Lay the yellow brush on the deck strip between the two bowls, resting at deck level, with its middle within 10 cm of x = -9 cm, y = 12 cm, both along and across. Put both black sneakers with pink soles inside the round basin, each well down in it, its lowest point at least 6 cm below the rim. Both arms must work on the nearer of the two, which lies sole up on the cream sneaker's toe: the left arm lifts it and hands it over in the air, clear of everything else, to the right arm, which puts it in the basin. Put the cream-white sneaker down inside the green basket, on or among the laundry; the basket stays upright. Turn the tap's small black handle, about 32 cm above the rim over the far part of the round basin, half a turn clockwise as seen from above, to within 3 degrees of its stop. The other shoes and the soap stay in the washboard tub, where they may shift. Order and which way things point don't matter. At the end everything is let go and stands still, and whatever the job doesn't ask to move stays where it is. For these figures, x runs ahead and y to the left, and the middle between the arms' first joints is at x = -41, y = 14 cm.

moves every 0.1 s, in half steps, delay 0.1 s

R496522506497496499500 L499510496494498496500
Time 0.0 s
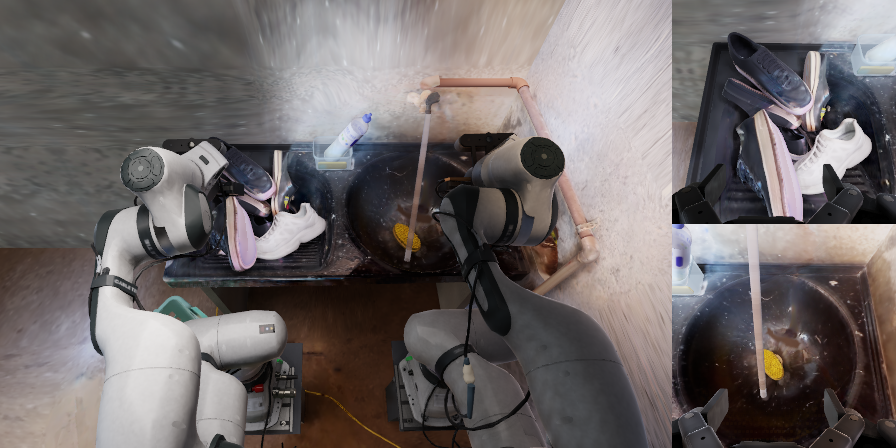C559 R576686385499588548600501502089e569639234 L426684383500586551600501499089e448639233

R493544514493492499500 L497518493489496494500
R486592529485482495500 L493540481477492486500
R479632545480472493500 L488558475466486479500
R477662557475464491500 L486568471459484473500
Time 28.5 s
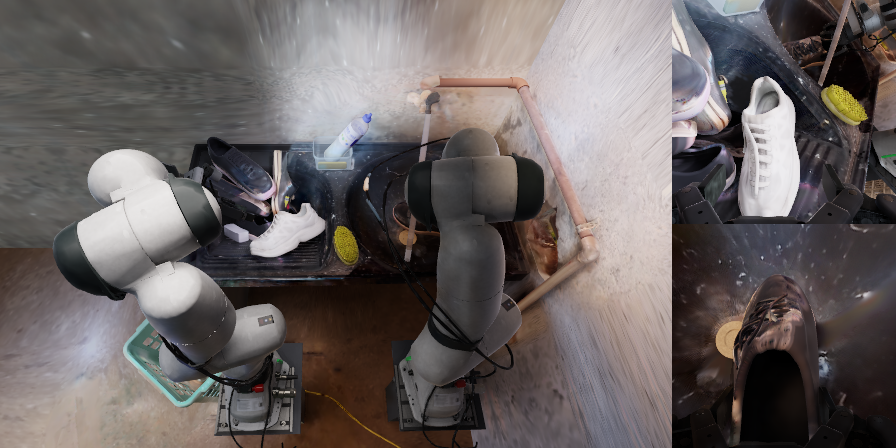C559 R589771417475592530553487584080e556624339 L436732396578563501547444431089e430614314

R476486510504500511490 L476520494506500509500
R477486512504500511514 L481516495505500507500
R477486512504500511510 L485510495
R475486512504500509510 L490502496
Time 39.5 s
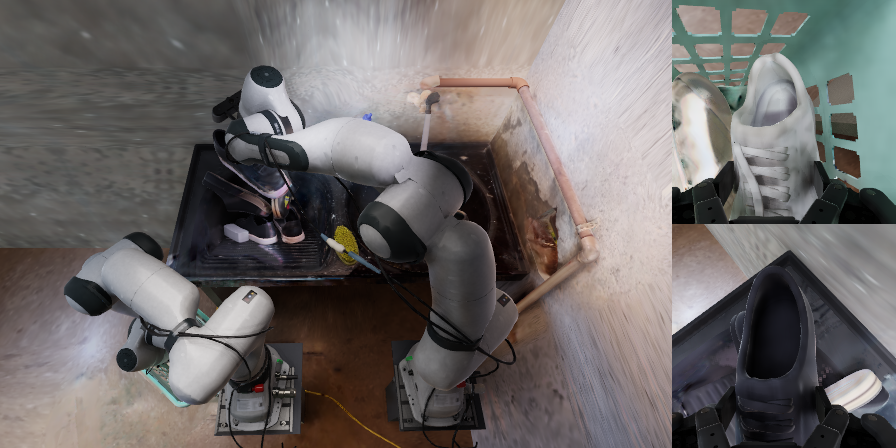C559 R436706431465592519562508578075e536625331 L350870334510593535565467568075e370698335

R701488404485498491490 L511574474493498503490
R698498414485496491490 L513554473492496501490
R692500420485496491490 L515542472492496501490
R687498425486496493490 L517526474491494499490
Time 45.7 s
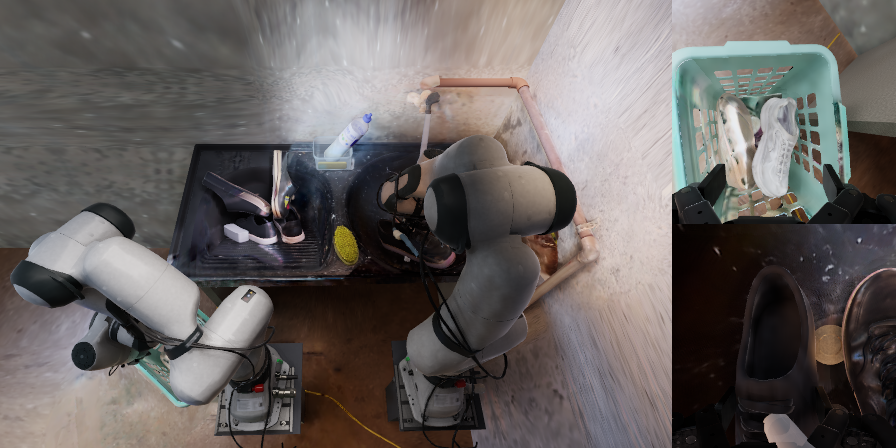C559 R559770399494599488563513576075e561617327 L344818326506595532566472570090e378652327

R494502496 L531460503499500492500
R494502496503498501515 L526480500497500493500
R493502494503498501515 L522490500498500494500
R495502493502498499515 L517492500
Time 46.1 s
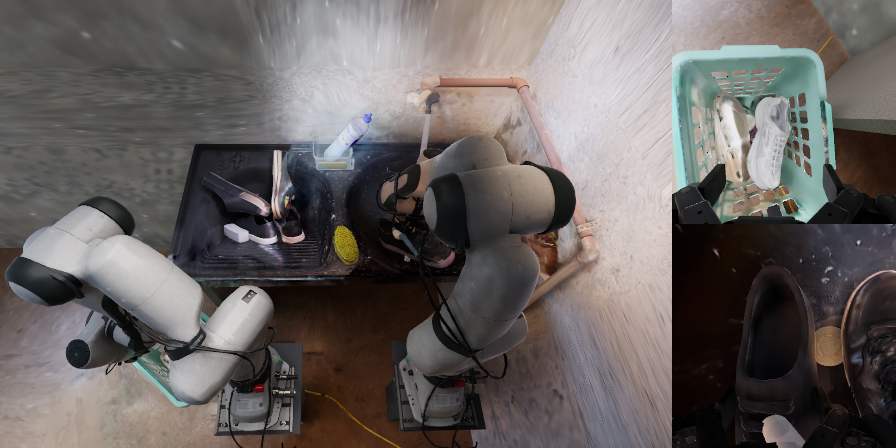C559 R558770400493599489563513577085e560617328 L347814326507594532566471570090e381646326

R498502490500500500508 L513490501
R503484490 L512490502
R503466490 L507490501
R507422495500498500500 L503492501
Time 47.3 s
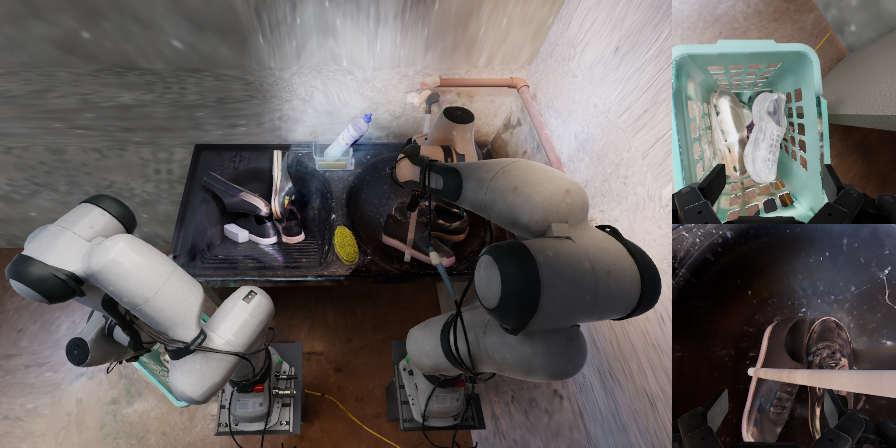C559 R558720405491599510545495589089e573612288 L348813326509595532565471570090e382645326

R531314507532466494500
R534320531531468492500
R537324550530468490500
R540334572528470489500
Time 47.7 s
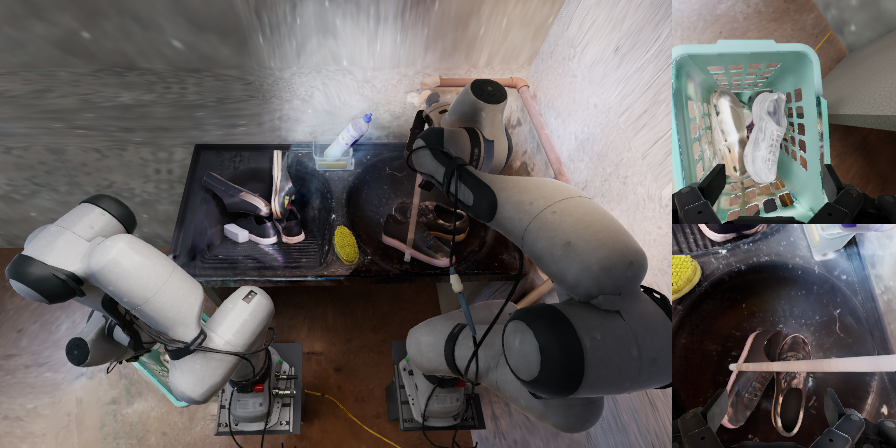C559 R561688410488595530527474593089e578615273 L348813326509595532565471570090e382645326

R540342588525470488500
R538352605523472487500
R537360619520474485500
R532390638512480487500
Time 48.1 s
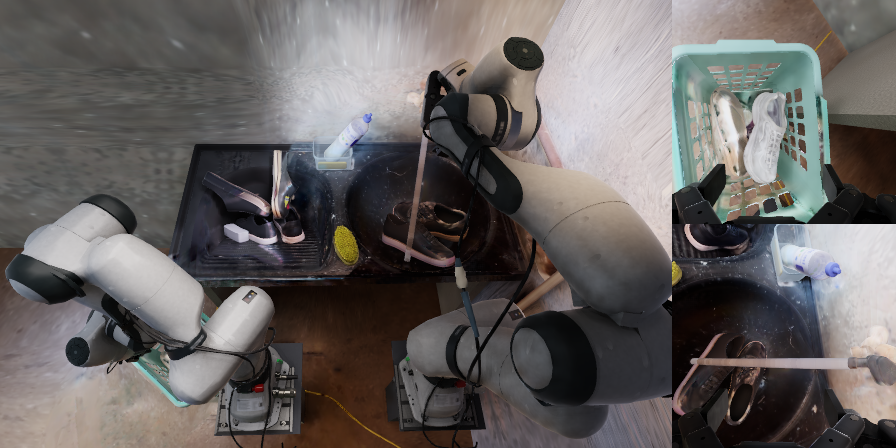C559 R564666422486589543514459590089e580615275 L348813326509595532565471570090e382645326

R524418652504486490500
R515456634499494492500
R509480613493498494500
R506496575491500495500
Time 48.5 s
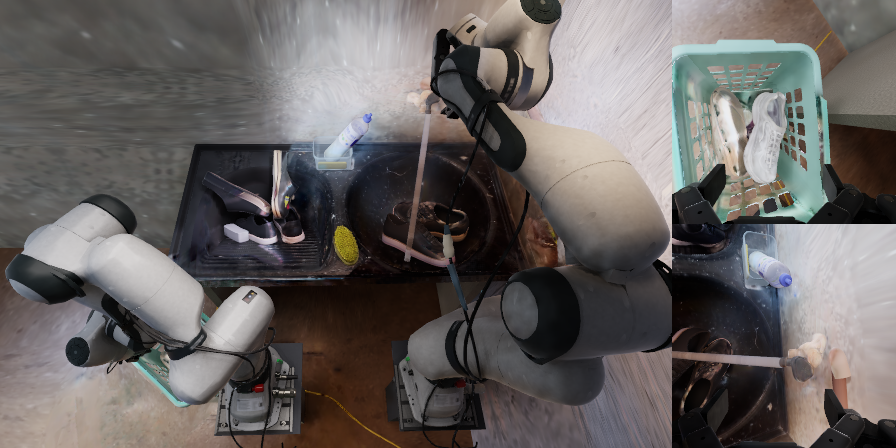C559 R566655439487587547508454588089e578612286 L348813326509595532565471570090e382645326

R505500545492500497500
R507500523495500498500
R508502510
R507502506
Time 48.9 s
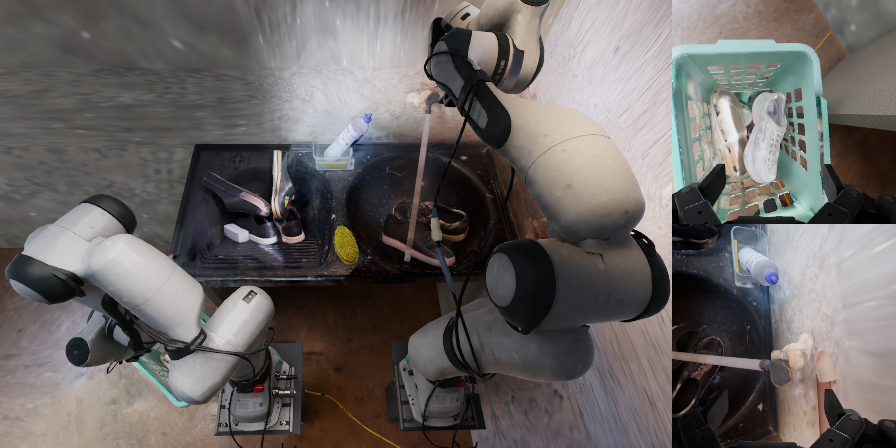C559 R566655444488588546508454589089e575611294 L348813326509595532565471570090e382645326

R506504504493500499500
R505504507
R503504507
R501504508
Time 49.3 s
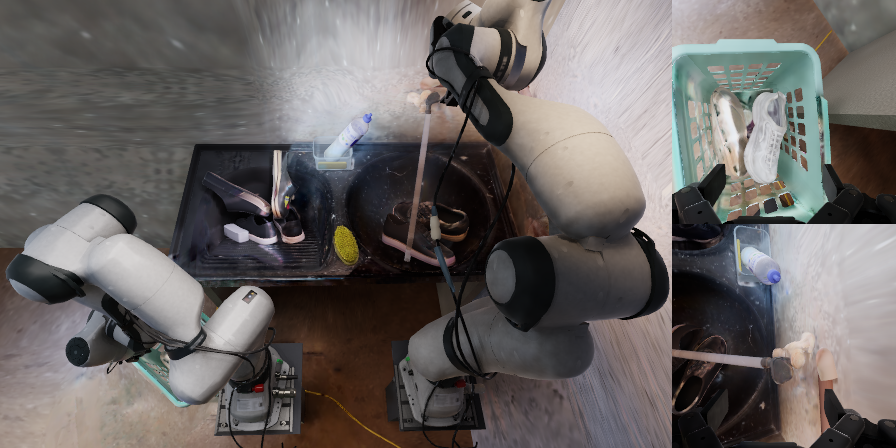C559 R567655444488589544508457590089e575611295 L348813326509595531565471570090e382645326

R501504504
hold
hold
R500498496
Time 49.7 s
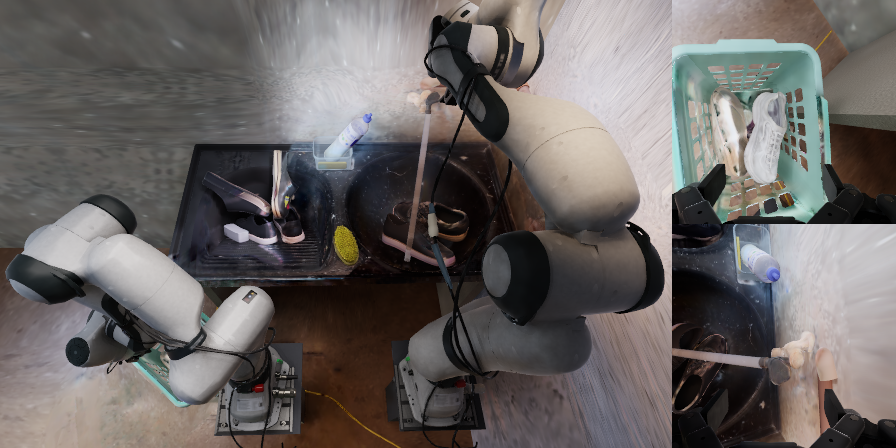C559 R567655445489589543507457590089e575611296 L348813326509595531565471570090e382645326

R500498496
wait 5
R499510503503500501494
R497522508502500499494
R494548522502500499483
R491570536503500501487
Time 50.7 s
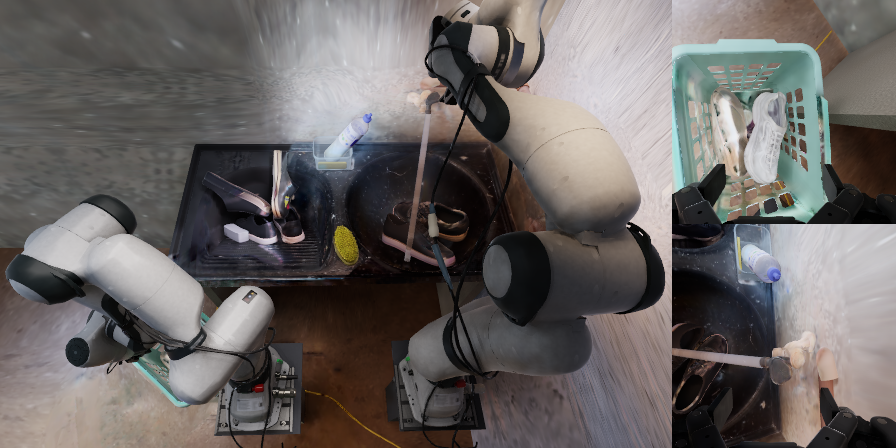C559 R567658445488589543507458590075e574611297 L348813326509595532565471570090e382645326

R490582545503500501478
R490588551503500501488
R492570544502500499485
R493552537504500499495
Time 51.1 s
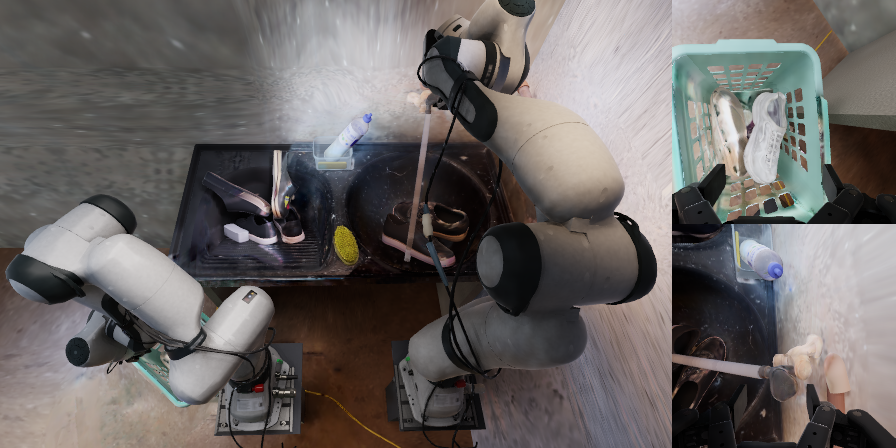C559 R566668449488590542507458591058e573611300 L348813326509594532565471570090e382645326

R495528526
R499514518
R499506513
R500504511
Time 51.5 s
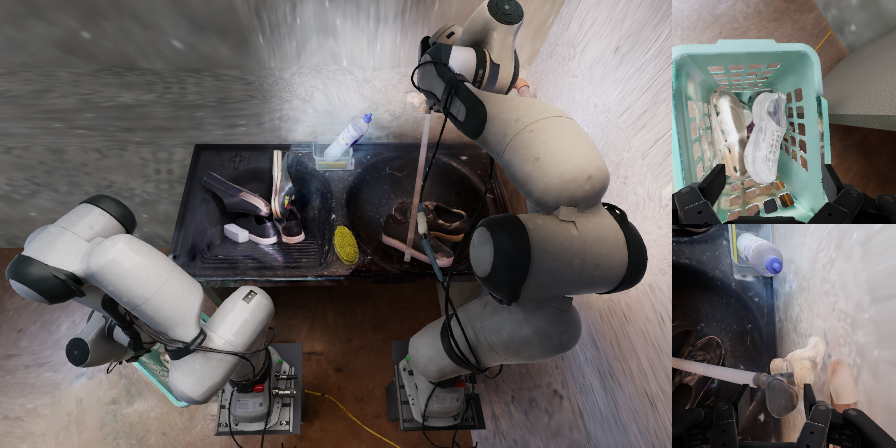C559 R565671451489590542507458591054e572611303 L348813326509594532565471570090e382645326

R500504511504500500460
R498504512504500500460
R499506507503500501460
R498506505503500501460
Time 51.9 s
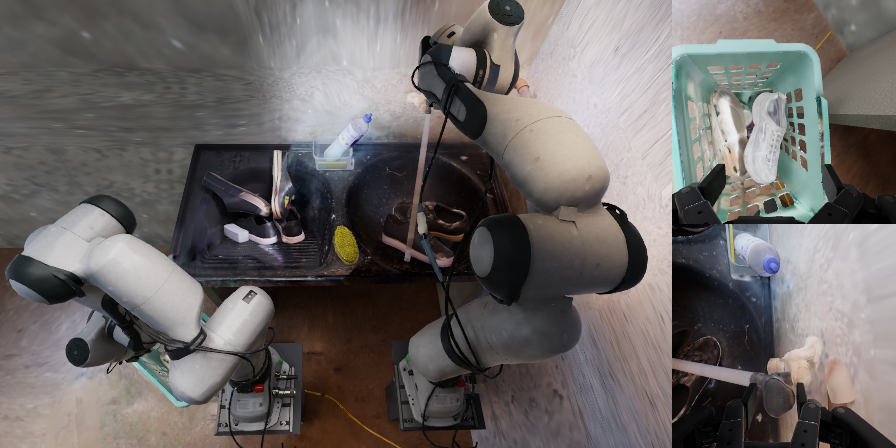C559 R565671452488589544507457590033e572611303 L348813326509594532565471570090e382645326

R499506503499512507467
R499506503498524512467
R499506503494548524467
R501506502491568532490
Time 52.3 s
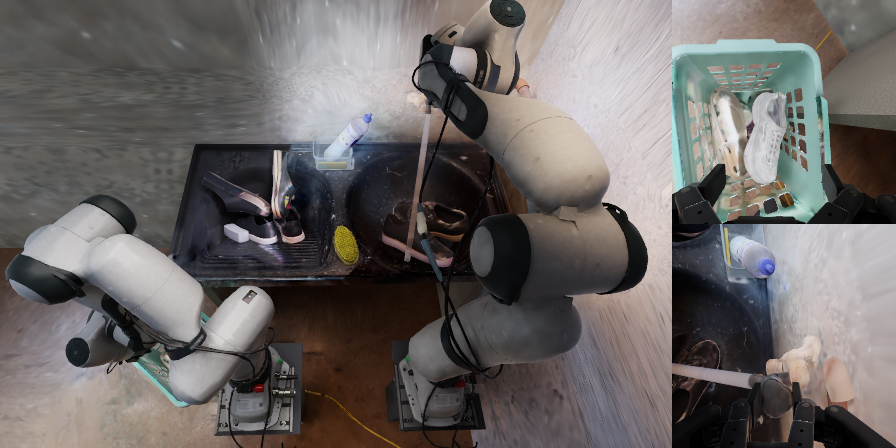C559 R565671452488589544517458589033e572611303 L348813326509594532565471570090e382645326

R501506502490582539490
R501506502487590544490
R501506502487594544490
R499506503487596544490
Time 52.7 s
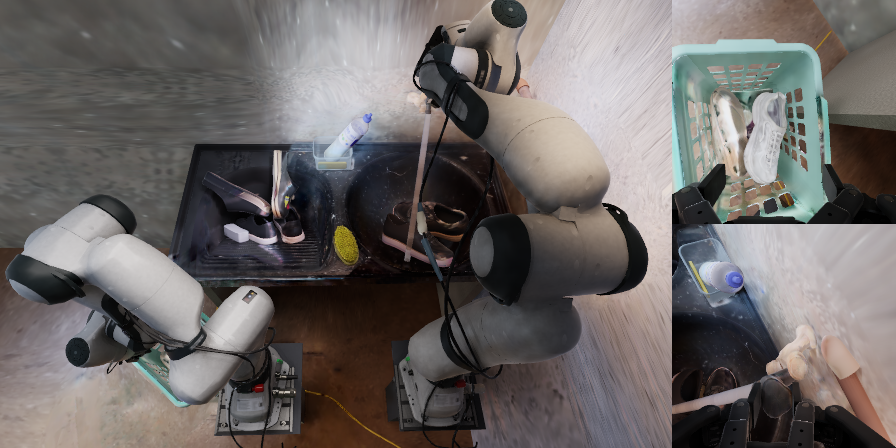C559 R566671452487589544559471575033e572611303 L348813326509594532565471570090e382645326

R499506503487596544490
R499506503487596544490
R500506504487594544490
R500506504487594544490
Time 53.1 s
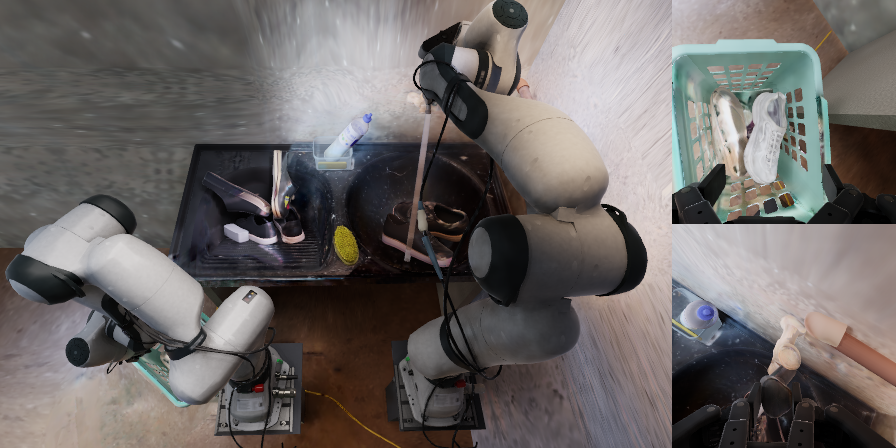C559 R566671452487589544591493541033e571611302 L348813326509594532565471570090e382645326

R500506504487596544490
R500506504486596545490
R500506504487596544490
R500506506487596544490
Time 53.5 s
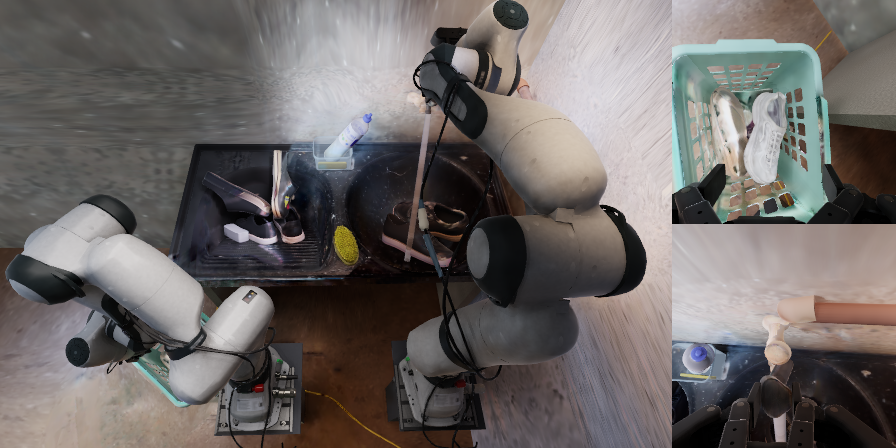C559 R566671451487589544599517496033e571611302 L348813326509594532565471570090e382645326

R500506506487596544490
R500506506487596544490
R502506506487596544490
R502506506487596542490
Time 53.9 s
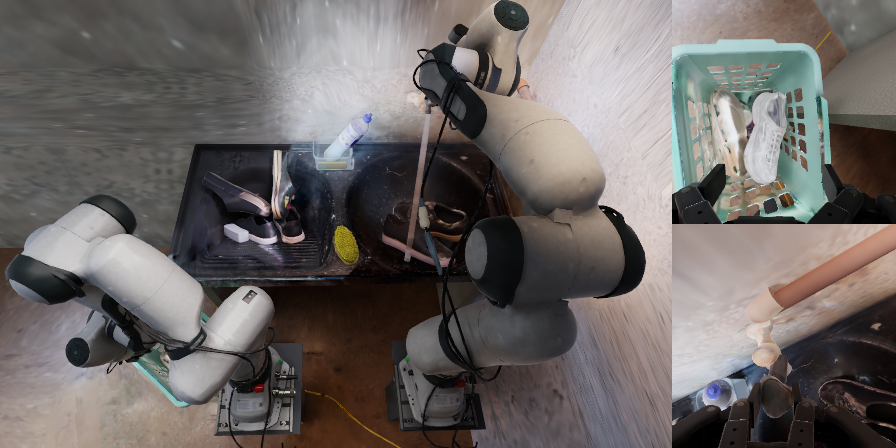C559 R565671451487589544579536451033e570611302 L348813326509594532565471570090e382645326

R502506506487596542490
R502506506485596543490
R503506507485596543490
R503506507485596543490
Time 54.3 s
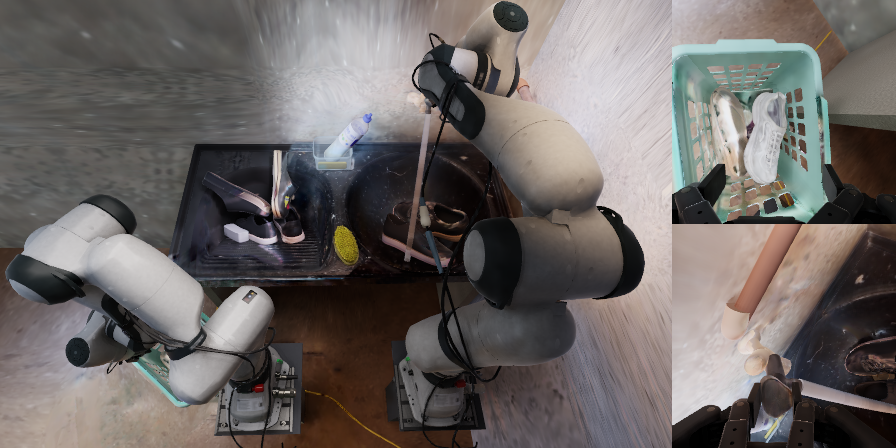C559 R565671451487589544539546420033e569611301 L348813326509594532565471570090e382645326

R503506507486592540490
R505506507488588539490
R505506507489568530490
R505506507492552523490
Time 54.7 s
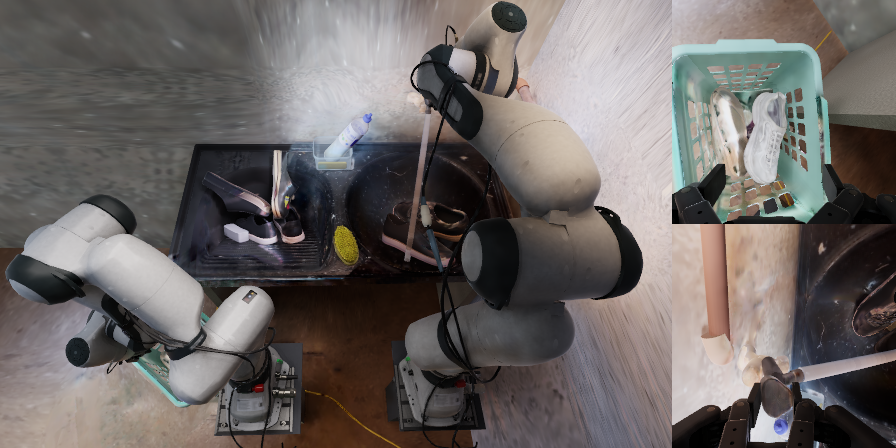C559 R565671451487589545492544410033e569611301 L348813326509594532565471570090e382645326

R507506506494534513490
R507506506495526509490
R507506506496520506490
R507506506496518506490
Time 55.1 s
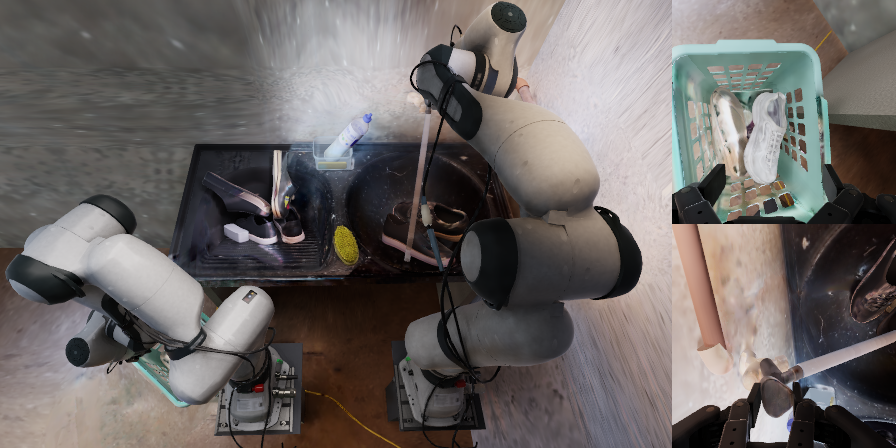C559 R565671451487589545486543411033e569611301 L348813326509594532565471570090e382645326

R507506506496516506490
R507506506496516506490
R507506506496516506490
R507506506496516506490
R507506506495516504490
R507506506495516504490
R507506506495516504490
R507506506495516504490
R507506506495516504490
R505508507495516504537
R505508507495516504537
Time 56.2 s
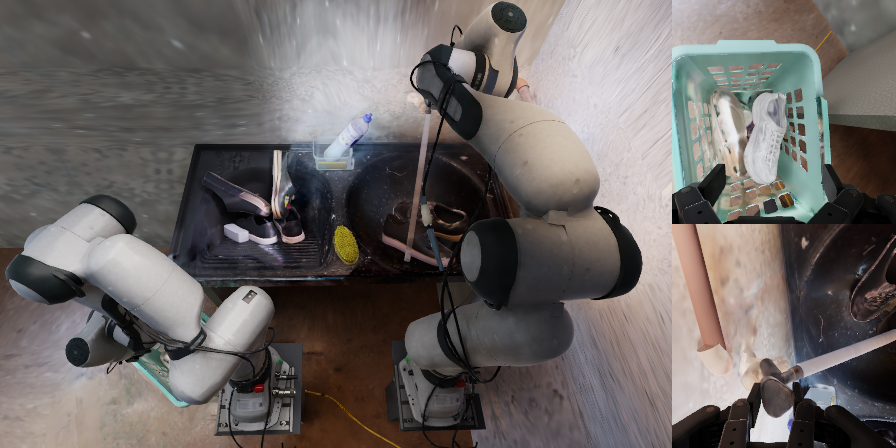C559 R565671451487589545486543411033e569611301 L348813326509594532565471570090e382645326

R505508507495516504537
R504504505497510503528
R506480493498506501524
R506456483500502500515
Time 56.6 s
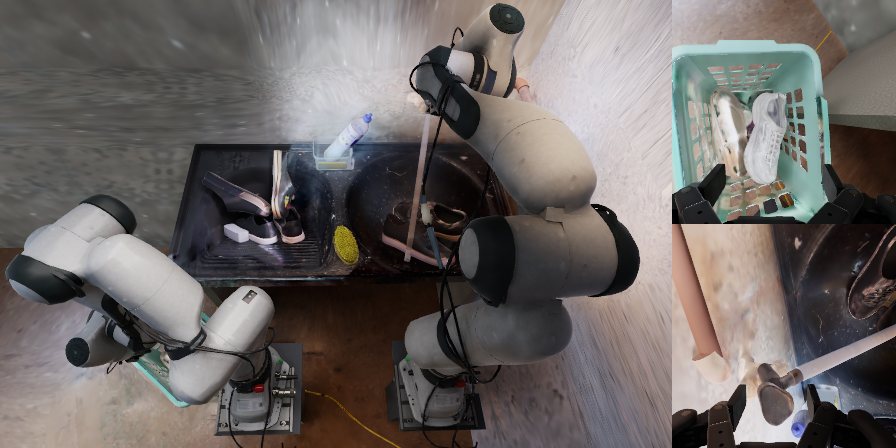C559 R566672452488589544479541412073e568611301 L348813326509594532565471570090e382645326

R510418461500500500516
R512390439497500499510
R512394435497498499511
R512412439
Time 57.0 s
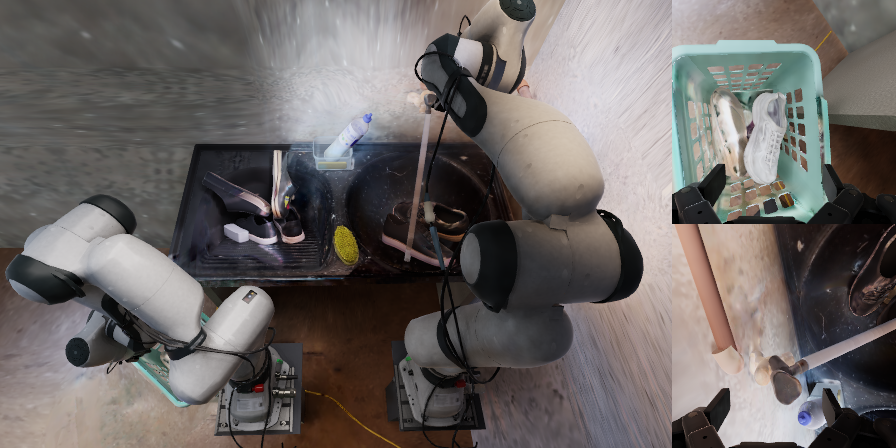C559 R567658448487588546478542412088e569611298 L348813326509594532565471570090e382645326

R510450455
R508482471496500495500
R508500482495500493500
R507504484495500493500
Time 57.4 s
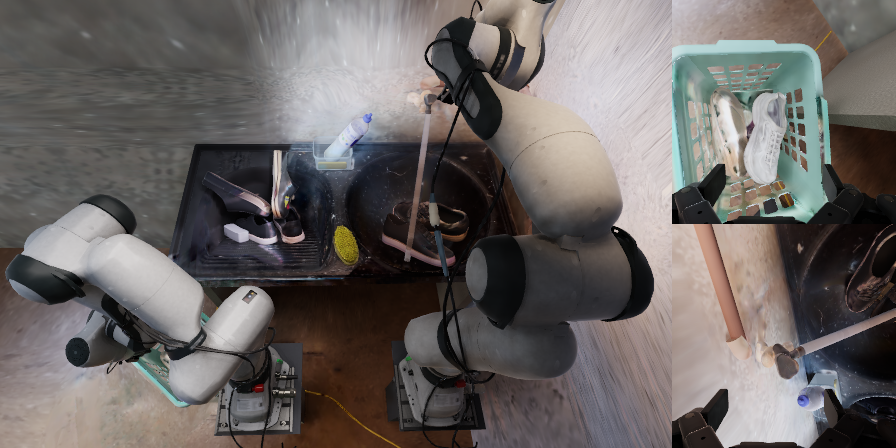C559 R567654445486588546477543412089e569611294 L348813326509594532565471570090e382645326

R509504484495498493500
R509504485493498494500
R507502486496500495500
R505498491
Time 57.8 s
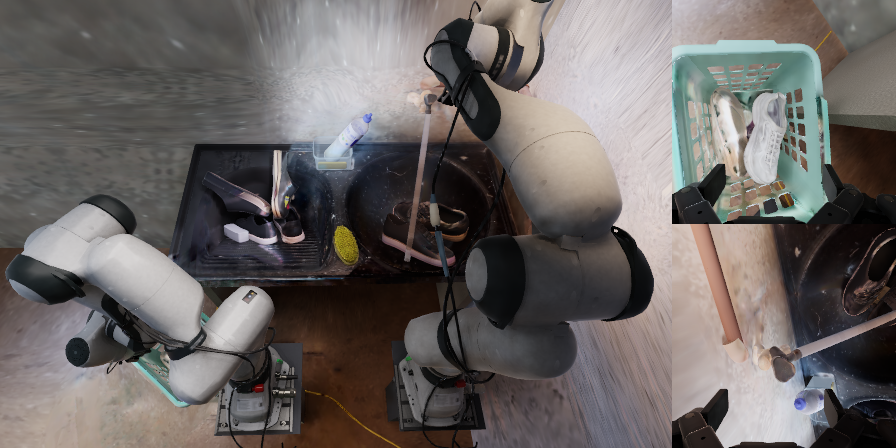C559 R568655444488589544479541411089e569611294 L348813326509594532565471570090e382645326

R502494495
R500494496
R499496496
hold
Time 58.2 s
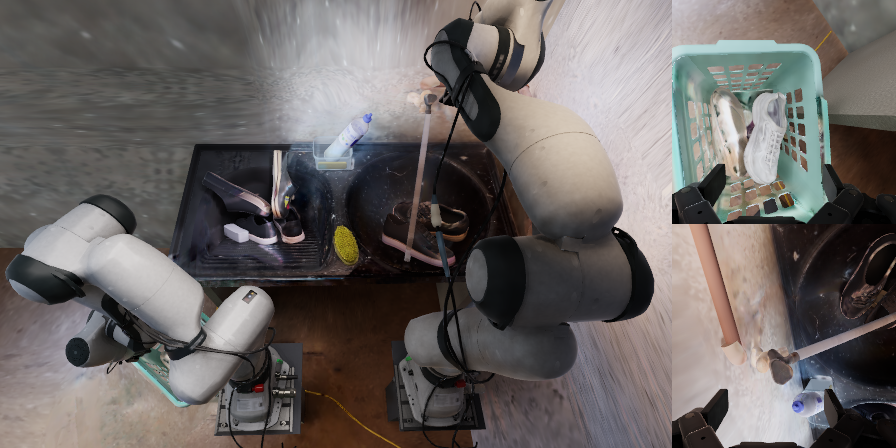C559 R568654443489589544479541411089e569611294 L348813326509594532565471570090e382645326

hold
hold
hold
hold
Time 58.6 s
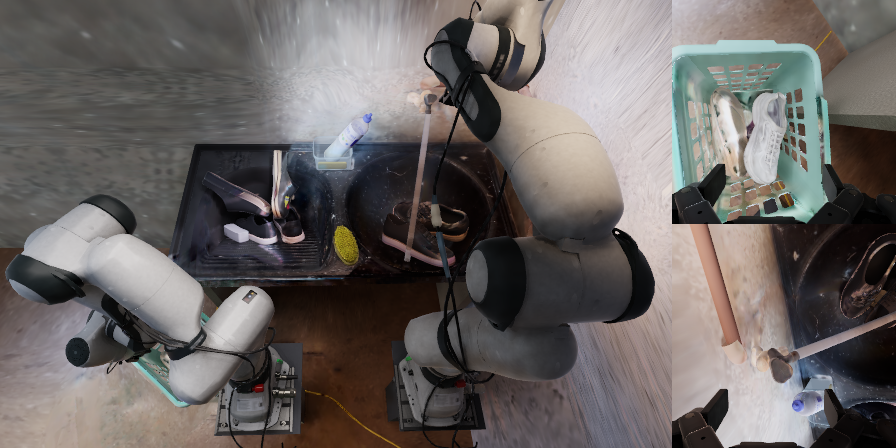C559 R568654443489589544479541411089e569611294 L348813326509594532565471570090e382645326

hold
hold
hold
hold
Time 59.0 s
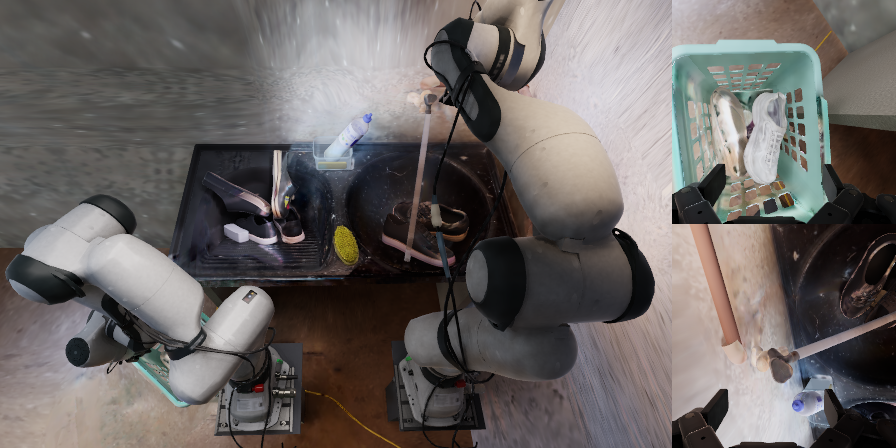C559 R568654443489589544479541411089e569611294 L348813326509594532565471570090e382645326

hold
hold
hold
hold
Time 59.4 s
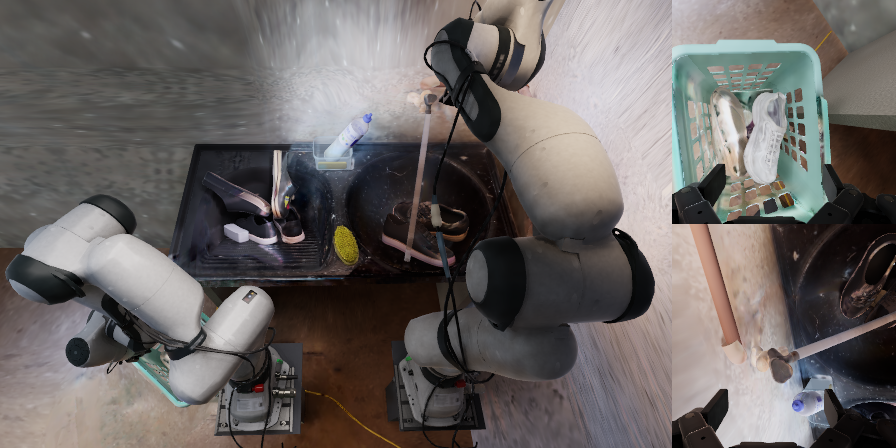C559 R568654443489589544479541411089e569611294 L348813326509594532565471570090e382645326

done
